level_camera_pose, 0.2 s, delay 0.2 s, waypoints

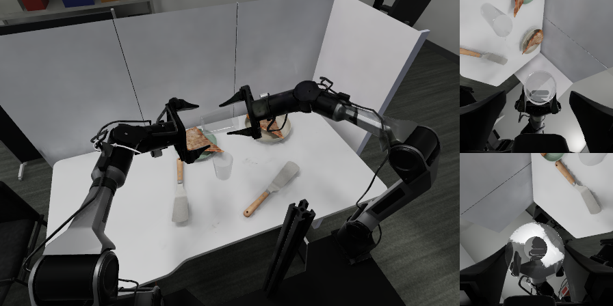R -5 483 557, -90 42 10, 25 71 -66, 71. L -83 472 510, 63 41 66, -26 -69 67, 100. Camera 822, 0 75 66, 100 0 0
R499621389410542510525571434071 L479618377563541566474431567100

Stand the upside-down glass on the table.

R498619388409541508526571435065 L482620381562541568474430566100
